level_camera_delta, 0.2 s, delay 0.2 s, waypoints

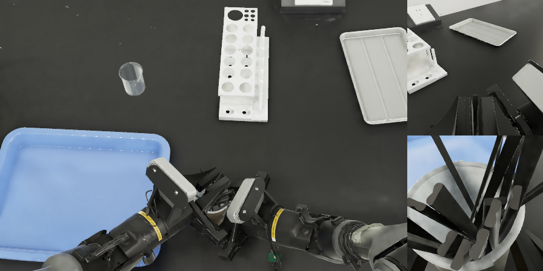R -14 818 307, -82 41 40, 45 2 89, 55. L -6 722 317, 70 29 65, 68 0 -73, 3. Camera 862, -3 87 48, 100 4 0

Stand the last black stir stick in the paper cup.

R500500500500500500499 L502498500501500500510
